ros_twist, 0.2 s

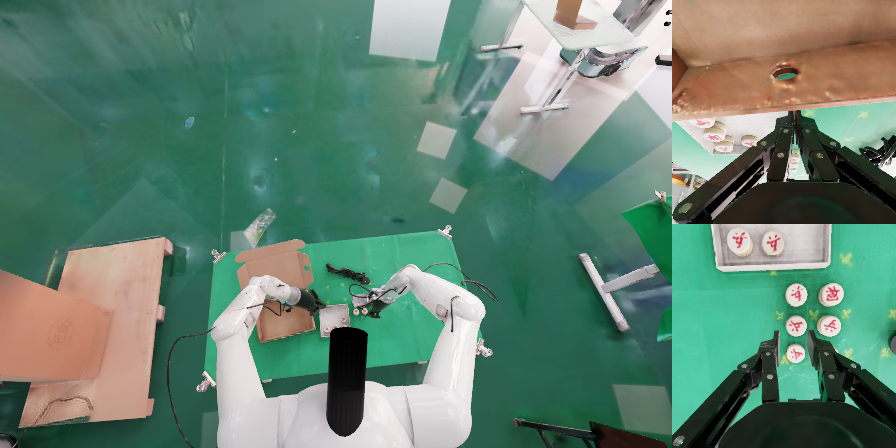R 370 -140 53, -1 25 -97, 100 0 -1, 31. L 410 56 25, 1 -45 -89, 100 2 0, 2. Camera 55 0 1442, 48 -2 -88, -7 -100 -2

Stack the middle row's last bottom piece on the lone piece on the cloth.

right_twist: {linear: {x: -0.028, y: 0.126, z: -0.001}, angular: {x: 0.01, y: 0.00, z: 0.02}}
right_gripper: {position: 0.030}
left_twist: {linear: {x: 0.000, y: 0.000, z: 0.000}, angular: {x: 0.00, y: 0.00, z: 0.00}}
left_gripper: {position: 0.000}
